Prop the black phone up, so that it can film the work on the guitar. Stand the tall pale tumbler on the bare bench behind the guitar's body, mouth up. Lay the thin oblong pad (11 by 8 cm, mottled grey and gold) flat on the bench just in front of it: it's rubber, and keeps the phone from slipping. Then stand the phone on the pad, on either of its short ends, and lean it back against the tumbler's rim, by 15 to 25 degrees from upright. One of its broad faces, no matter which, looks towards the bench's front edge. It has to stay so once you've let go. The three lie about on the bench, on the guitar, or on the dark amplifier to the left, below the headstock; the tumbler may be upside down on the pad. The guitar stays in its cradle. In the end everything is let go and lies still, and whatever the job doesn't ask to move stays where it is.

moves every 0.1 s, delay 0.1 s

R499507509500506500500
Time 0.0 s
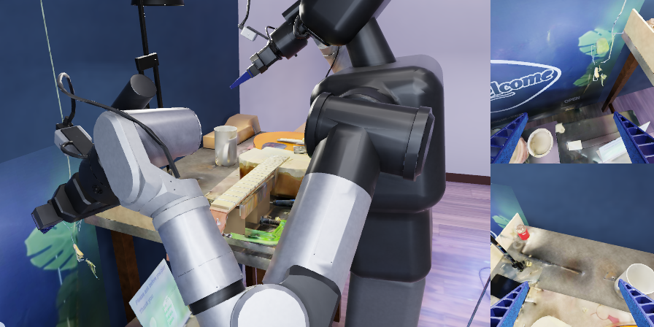C520 R491546547419557511513499599104e588550549 L427582402438561548562502578104e505580339

R497515518499511499500
R496527526499517498500
R495533534498522498500e506497500
R495536534498523497500e502495501
R496536537499523497500
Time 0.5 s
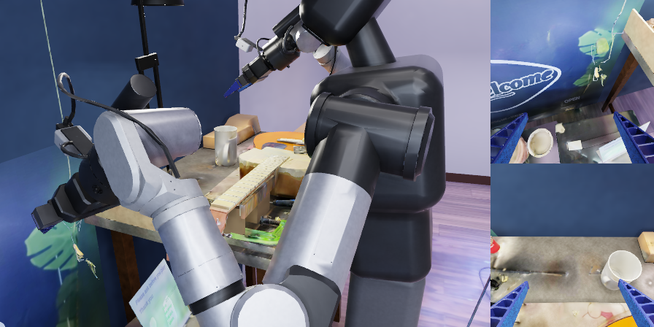C520 R489556560426558533541501591104e589550549 L427582402438561548562502578104e505580339

R496535536499523497500
R496536536498524497500
R495535535498524497500
R494535536498523497500e471504498
R495531531498520498500e473503497
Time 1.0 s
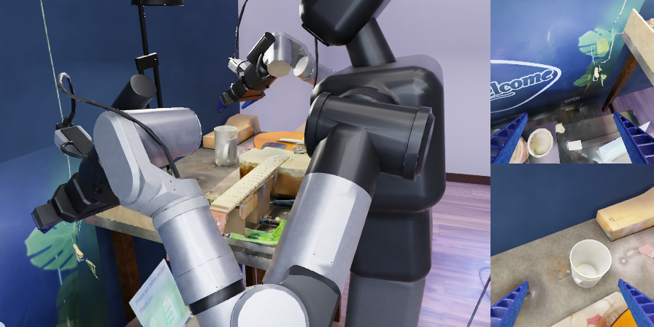C520 R487573579449562559576501565104e580552549 L427582402438561548562502578104e505580339

R496526528499518498500
R497519518499513498500
R498512511499508499500
R499505506500504500500
R500502502e500496501
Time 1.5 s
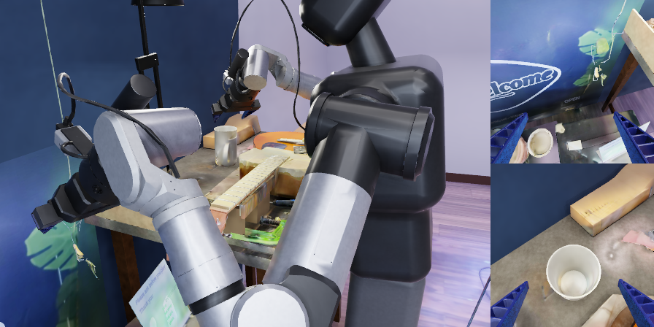C520 R486583590466564569589500545104e570554547 L427582402438561548562502578104e505580339

Re502495502
hold
hold
hold
R497509504
R495519509
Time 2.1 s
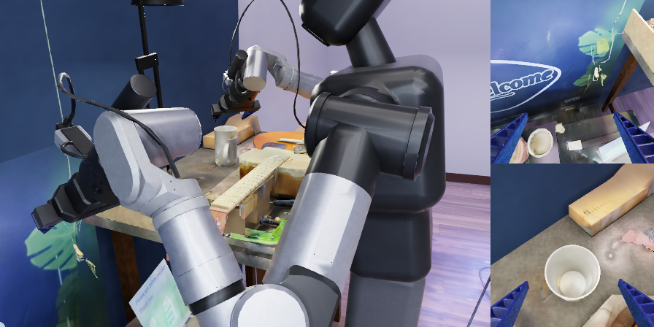C520 R486584590466564569590500544104e570554547 L427582402438561548562502578104e505580339

R493533516
R492541520
R496533514
R500521507
R499510503
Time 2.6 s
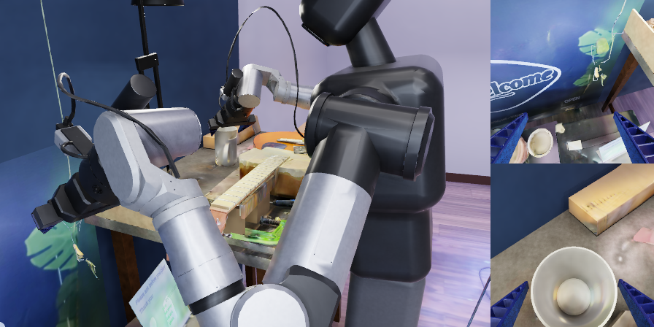C520 R482597597466564569590500544104e569558545 L427582402438561548562502578104e505580339

R500509501
R500505500500500500460
R501503500500500500460
R501501500500500500469
R500501500500500500481
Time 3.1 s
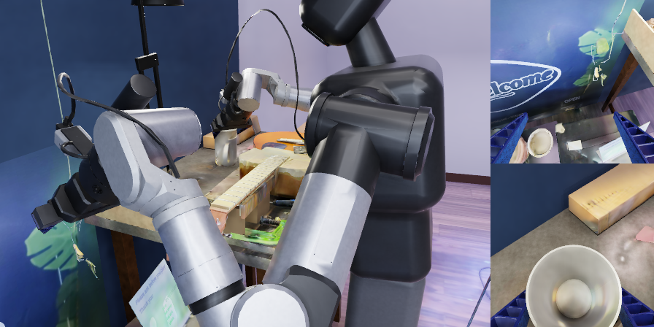C520 R482600598466564569590500544081e568559545 L427582402438561548562502578104e505580339

R500501500500500500480
R500501500500500500480
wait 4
R500488500
R500475500
R482468490500491500490
R464468481501482501490
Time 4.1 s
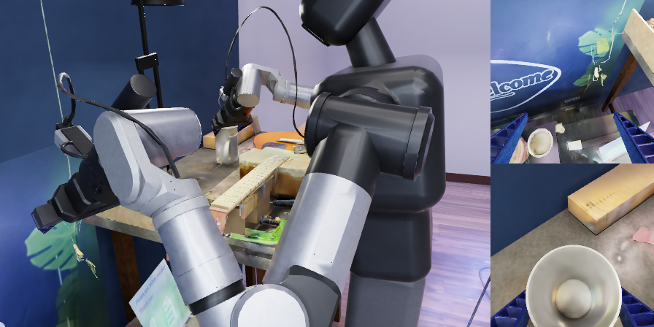C520 R481596597465565568589499546081e567557545 L427582402438561548562502578104e505580339

R454478473500477502490
R453486472500477502490
R453491472500477501490
R453491471500476501490
R453491472500477502490
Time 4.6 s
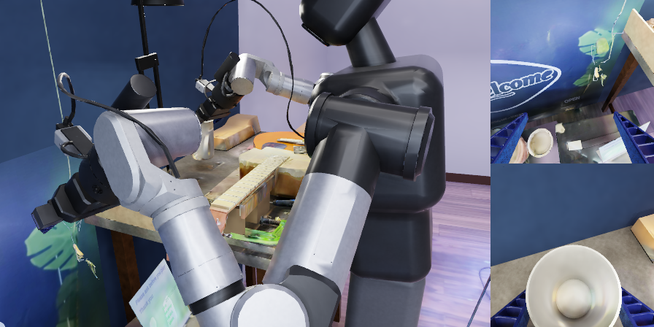C520 R459589582441565548562499578081e562554544 L427582402438561548562502578104e505580339

R453493472500477502490
R467504481500484501490
R482513491500493501490
R494515498
R498511498
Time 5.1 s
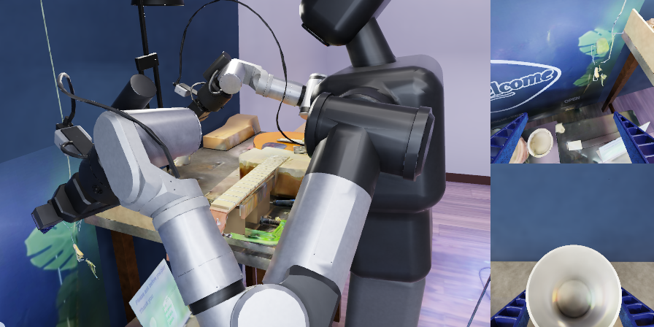C520 R443591572429564529538500593081e554555541 L427582402438561548562502578104e505580339

R499503501
hold
R498496500
R499496501
R499496501
R499496500
R499497500
R499498501
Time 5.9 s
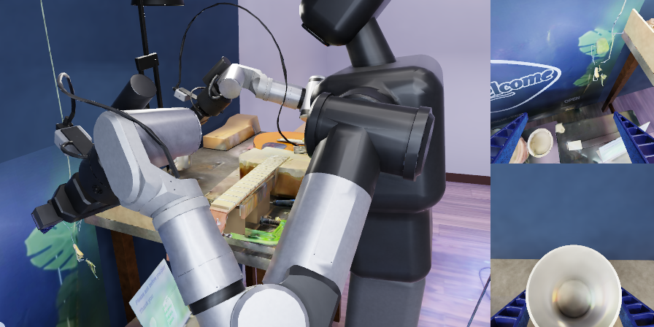C520 R443594572429564529538500593081e554556541 L427582402438561548562502578104e505580339

hold
hold
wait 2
R500505500
R500510500
R501515500
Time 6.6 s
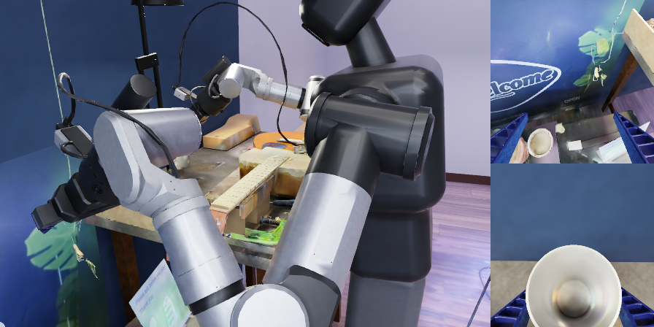C520 R442594572428563529538500593081e554556541 L427582402438561548562502578104e505580339

R501517499
R501514499
R501511499
R501507500
R501506499
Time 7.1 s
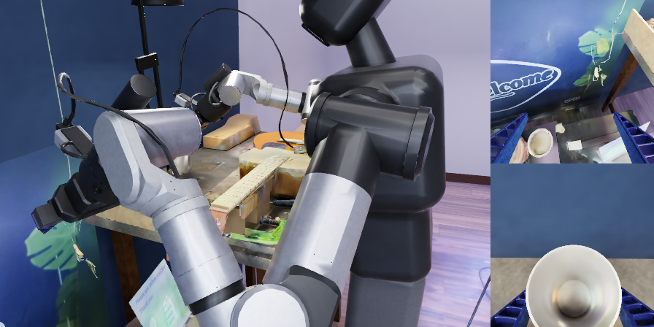C520 R442599573428563529538500593081e555558540 L427582402438561548562502578104e505580339

R501505499500500499524
R500504499500500499524
R500503499500500499518
R501504499
R502505499
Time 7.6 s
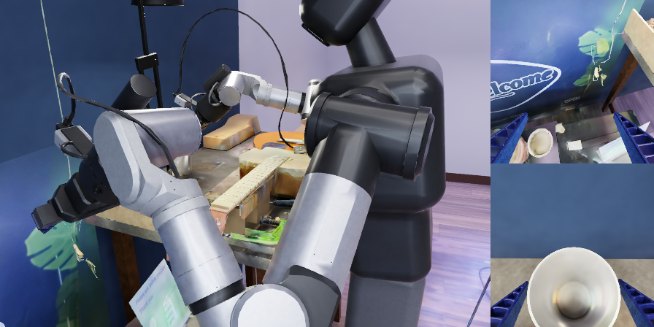C520 R442599573428563529538500593103e554559540 L427582402438561548562502578104e505580339

R501504499
R501503499
hold
hold
hold
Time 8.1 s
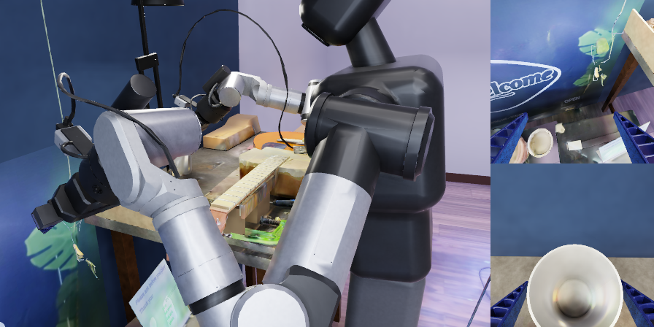C520 R442600572429564529538500593103e555558540 L427582402438561548562502578104e505580339

hold
R508490497
R515479494
R524463491
R530456487
R540464486500497499500
R548476485499496498500
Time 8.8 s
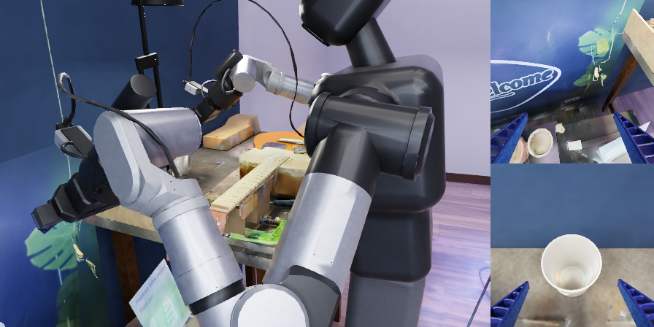C520 R454587568429565529538500593103e565554545 L427582402438561548562502578104e505580339

R555489488499496496500
R555494488499496495500
R557497488499496494500
R556497488499496495500
R556497489500496495500
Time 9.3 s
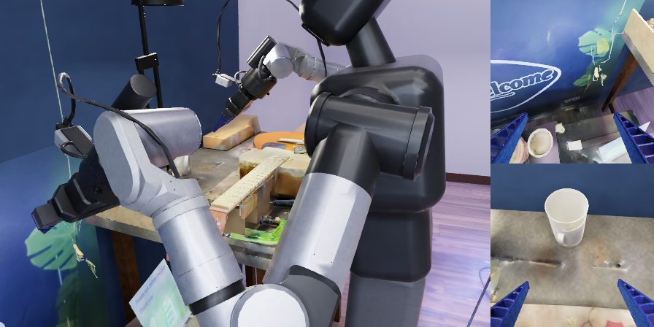C520 R482583562434571522531500595103e589545550 L427582402438561548562502578104e505580339

R557498488500495494500e547492491
R556497488499495494500e541512487
R556497489498496495500
R556496489499497496500
R556496489499497496500
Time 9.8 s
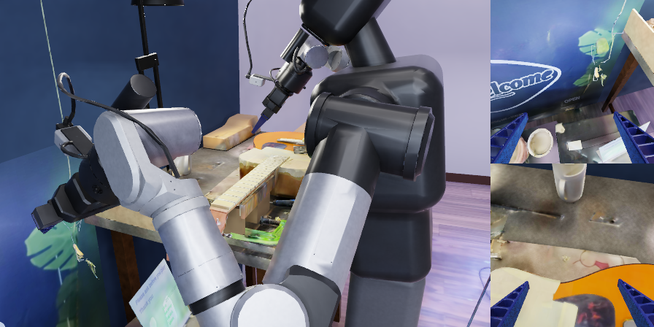C520 R512582556440579515523499597103e611546544 L427582402438561548562502578104e505580339

R556496488499496495500
R556496489499496495500
R555496489499496496500
R555496490499497496500e532504473
R549497491499498496496e532496474
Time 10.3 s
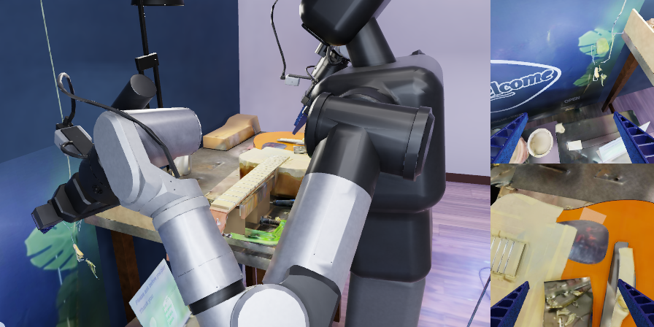C520 R541581550447584509515500599103e625556534 L427582402438561548562502578104e505580339

R543498493500498496500
R529498495500498497500
R518498497e516490486
R508499499e512488490
R504500500
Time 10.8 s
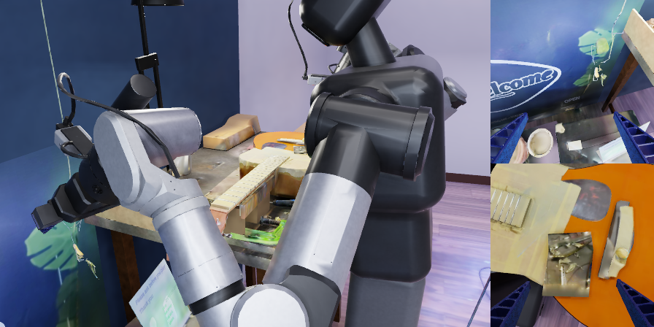C520 R557581547451587506512500599100e635555525 L427582402438561548562502578104e505580339

hold
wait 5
R502505498499502496500
R504511495499505493500
R506520493498508489500e506473501
R508527491497510487500e506465502
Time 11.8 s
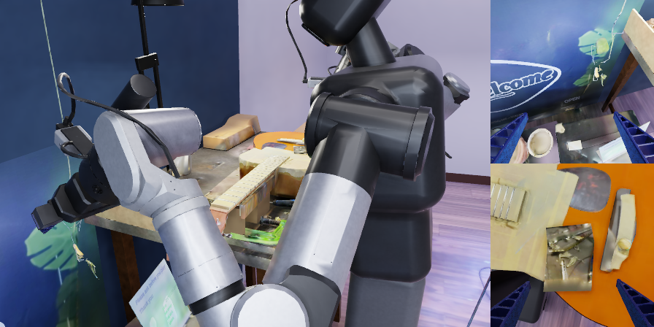C520 R558584545457590508518500598100e637551524 L427582402438561548562502578104e505580339

R505530494498507490500
R499529497500502495500
R498521499
R500514499
R500508500e503495497
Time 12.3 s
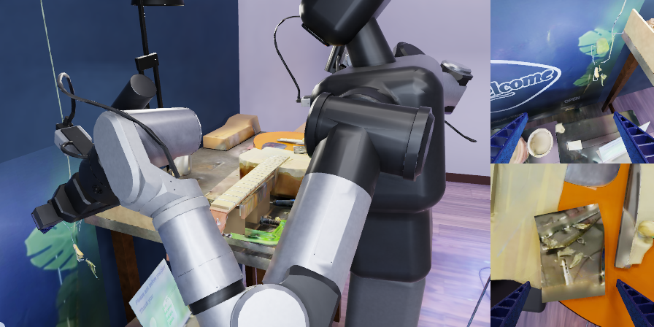C520 R559596544468594509526499597100e638544524 L427582402438561548562502578104e505580339

R500506499e503494497
R501503500500500500460
R501501501500500500460
R501501501500500499471
R501501500500500499480
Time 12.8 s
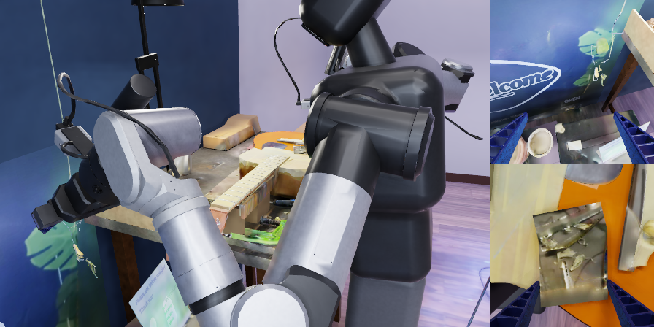C520 R559597544467594509526500597078e639543523 L427582402438561548562502578104e505580339

R501501500500500499480
R501501500500500500480
hold
hold
hold
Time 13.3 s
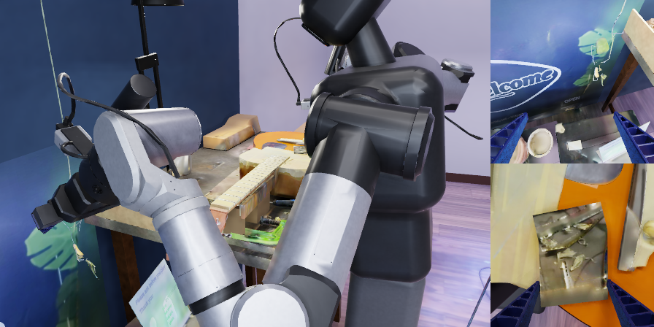C520 R559597544467594509526500597078e638542524 L427582402438561548562502578104e505580339

hold
R500488500
R500475500
R481465506
R464463510501501501490
R453468511501502501490
R449474511
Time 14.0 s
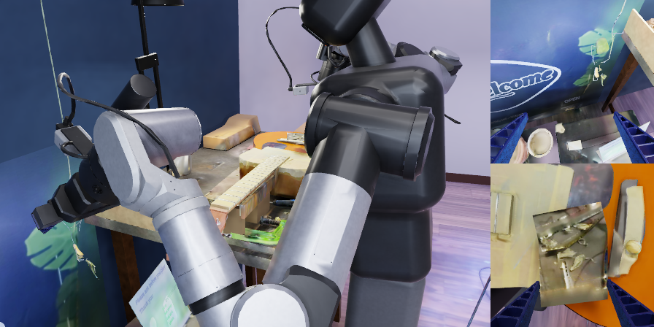C520 R551585546469595510528499596078e630534533 L427582402438561548562502578104e505580339

R447478510500502501490
R448478511
R447482510499502501490
R445486510499503501490
R445498509500503501490
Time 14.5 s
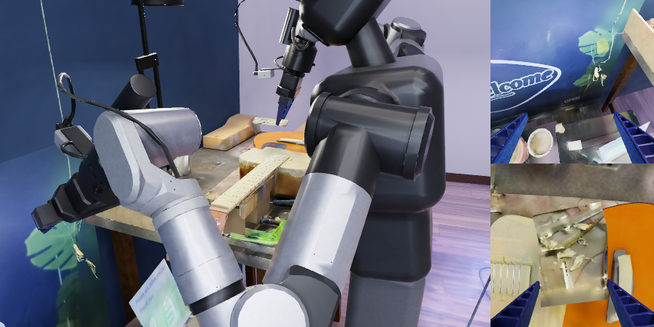C520 R524575551469594511531499595078e606516543 L427582402438561548562502578104e505580339

R445507509500503501490
R451520506499503500490
R454528505500504500490
R462539503500503500490
R466543501499502500490
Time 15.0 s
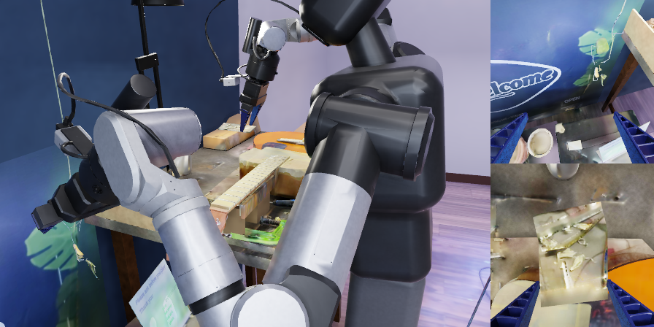C520 R499584555468594513536499593078e582506544 L427582402438561548562502578104e505580339

R470546501499503500490
R469546500500503500490
R472546501
R472545501500502500490
R479537502
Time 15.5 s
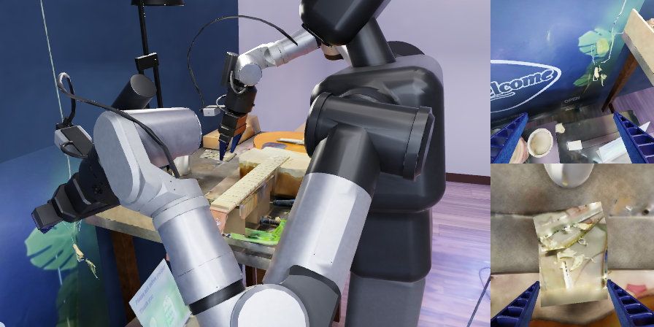C520 R484607555470594514539499592078e562511542 L427582402438561548562502578104e505580339

R485528502
R490517502
R492510499
R494503498
R495499497
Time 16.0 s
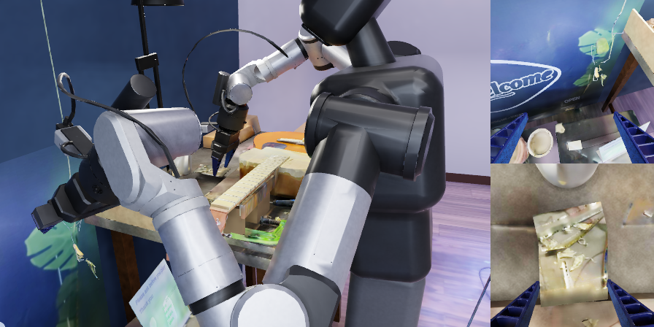C520 R479619557471594515541498591078e553518541 L427582402438561548562502578104e505580339

R495498497
R495498497
R495498496
R495498496
R497498498
R498499499
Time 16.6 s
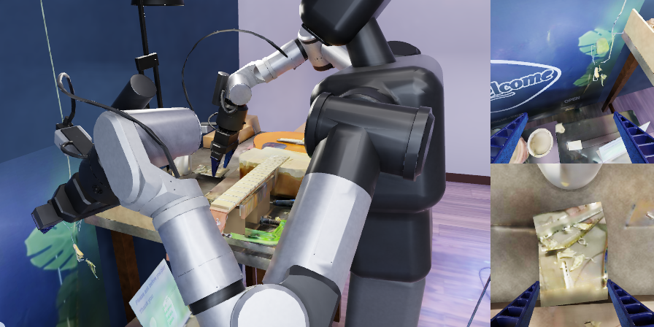C520 R479619557470594514540499591078e552518540 L427582402438561548562502578104e505580339

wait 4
R498504501
R495508502
R495513503
R496514503
R498511502
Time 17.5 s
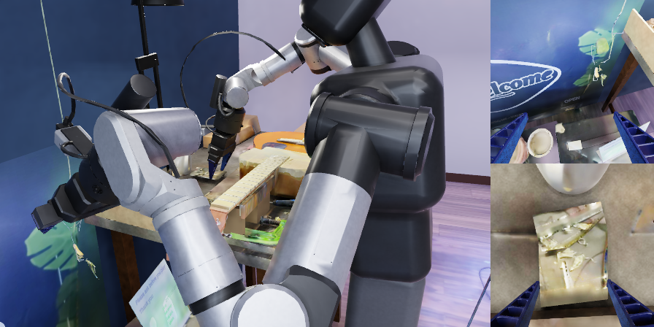C520 R476622557469594514540499591078e550520540 L427582402438561548562502578104e505580339

R500508501
R500504500
R501503500
R501502501500500500521
R501502501500500500521
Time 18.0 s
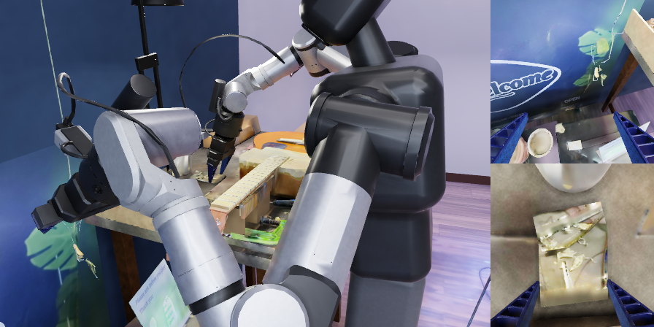C520 R476625557469594514540499591080e549522540 L427582402438561548562502578104e505580339

R501501501500500500517
hold
hold
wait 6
R502487499
R504473498
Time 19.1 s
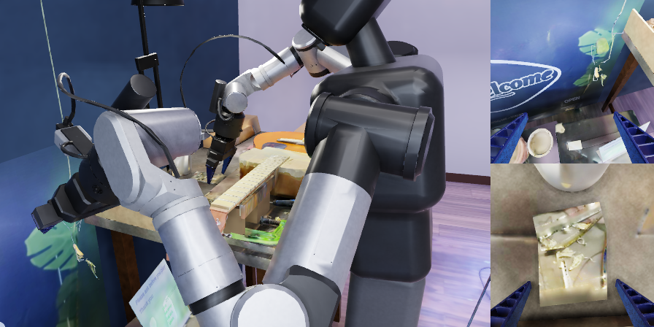C520 R476625557469594514540500591098e550521540 L427582402438561548562502578104e505580339

R503457489497506500500
R503450479494512500500
R498453465489522500500
R496461456485530499500
R494469452484531498500
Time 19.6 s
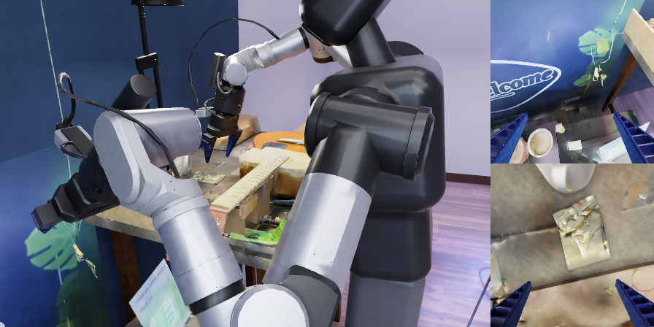C520 R478604548474596510563509577098e554511539 L427582402438561548562502578104e505580339

R493472453484531497500
R494481454485532496506
R494488454486533496506
R495501453486532495500
R496510454487532494500
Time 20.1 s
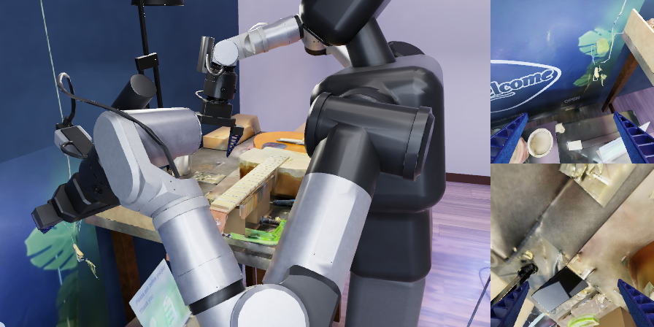C520 R475594523481598495596520522103e549506533 L427582402438561548562502578104e505580339

R498520454487532492500e482499486
R498525454487532491500
R498525462490528492500
R499523466491524493500
R501517476494516495500
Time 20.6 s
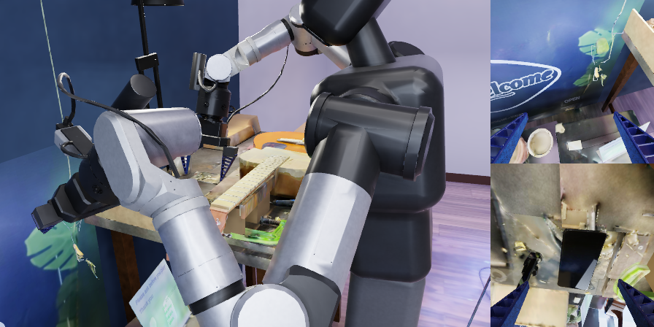C520 R472604501487598482593506463103e541507528 L427582402438561548562502578104e505580339

R501512485496510497500
R501505493498505498500
R502503498
hold
hold
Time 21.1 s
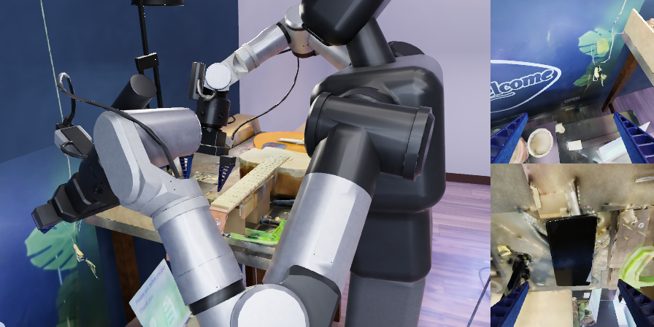C520 R472607496488597479587500451103e539508526 L427582402438561548562502578104e505580339

hold
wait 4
R499512498500500500489
R497524497500499500489
R498535496500499500488
R496539496500500500494
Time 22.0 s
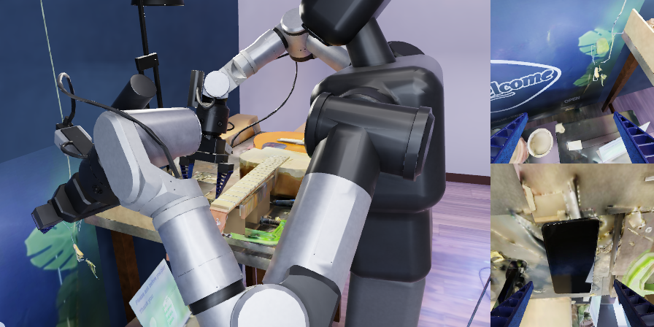C520 R471614494489597478588499452092e536511525 L427582402438561548562502578104e505580339

R499529497
R499517500
R498508501
R499506500e501509505
R499503500501499501463e502507505
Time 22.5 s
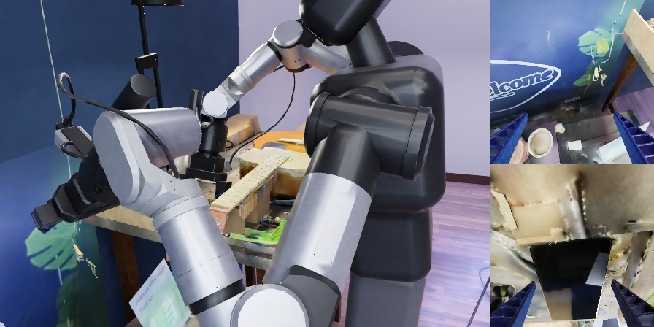C520 R471625493489597478588499452088e533518524 L427582402438561548562502578104e505580339

R499500499500500501463
R500499499499500500476
R500499500499500500480
R500499500500500500480
R500499500500500500480
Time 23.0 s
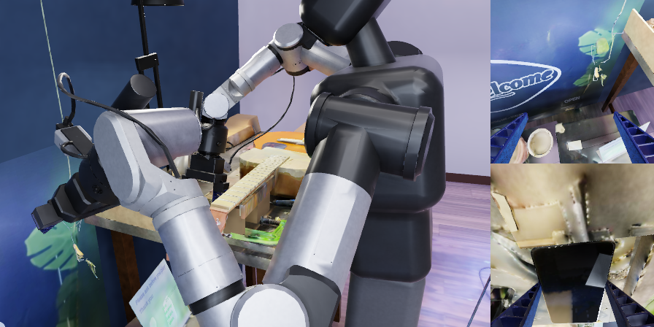C520 R471625494489597478588499452073e533520526 L427582402438561548562502578104e505580339

hold
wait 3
R499487500
R499474500
R499456504503496503490
R501447509505492505490
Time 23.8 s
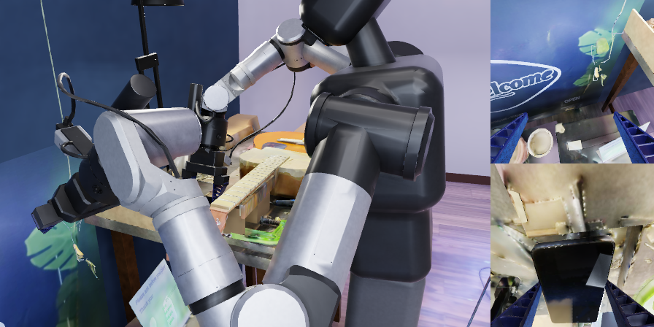C520 R471618494489597479588500453073e536516526 L427582402438561548562502578104e505580339

R503452523512483511490
R506463533517476515490
R509472536519474515490
R509475537519474515490
R507478538520474514490
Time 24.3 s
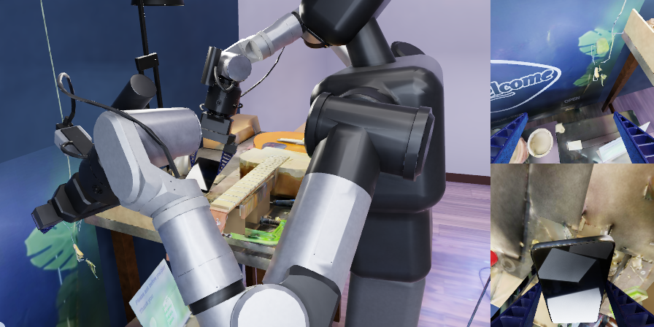C520 R473598509471596498595528491073e550501531 L427582402438561548562502578104e505580339

R504480540521475513490
R499484541523475511490
R496487543524476510490
R491491545526478509490
R488494548527479508490
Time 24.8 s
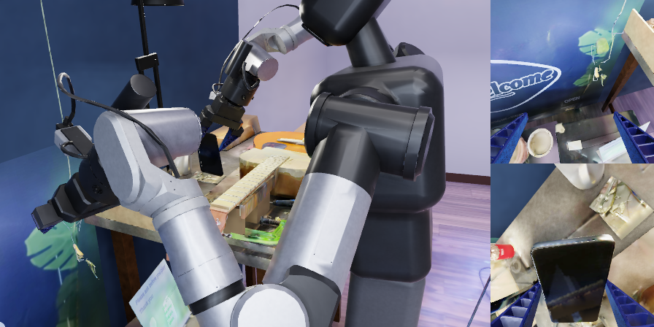C520 R472589532448583518578539548073e565498536 L427582402438561548562502578104e505580339

R485498548528479506490
R483501550529481506490
R481504551529482506490
R481506551529482506490
R487514536519488503490
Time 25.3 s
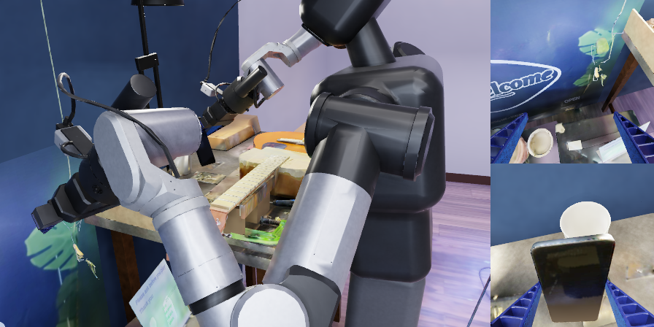C520 R463588557428561533548509587073e566503540 L427582402438561548562502578104e505580339

R492522519508495501490
R493518506503498501490
R495513502
R497505500
R498501500
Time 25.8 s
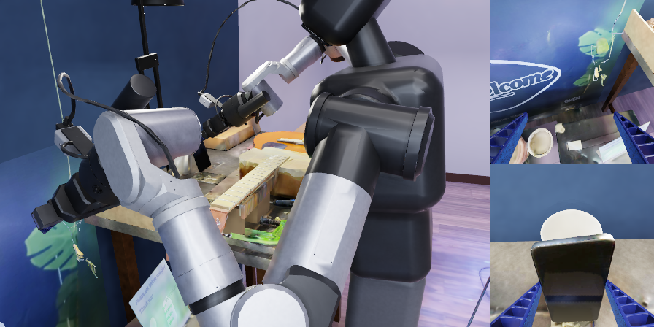C520 R460596565424555535541499591073e564512543 L427582402438561548562502578104e505580339

R498499500
R498499500
R498499499
R498499499
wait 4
R498507501
R495515502499500500490
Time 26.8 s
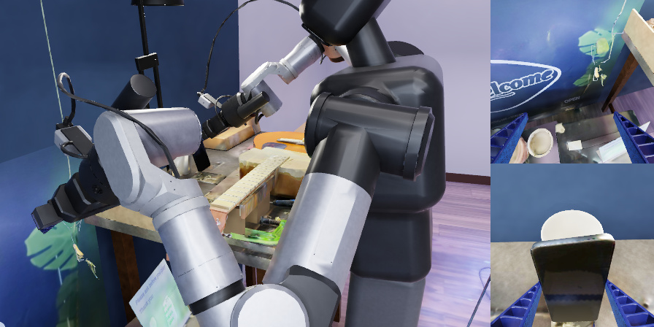C520 R459596565424554535541499591073e563513543 L427582402438561548562502578104e505580339

R498516502
R499511502
R500507501
R500505500
R500502500
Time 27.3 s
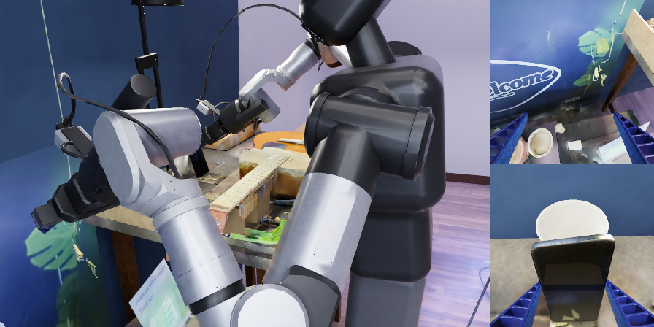C520 R458602566424555535541500591073e561516544 L427582402438561548562502578104e505580339

hold
hold
hold
R501500500499500500524
R501500500499500500524
R501500501500500500518
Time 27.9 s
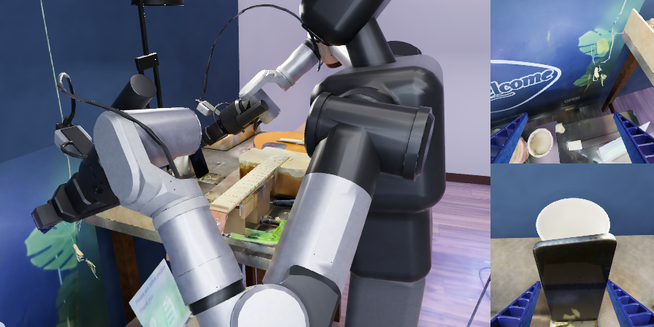C520 R458602565424555534541500591084e561516544 L427582402438561548562502578104e505580339

hold
hold
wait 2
R506491497
R512482494
R519469491
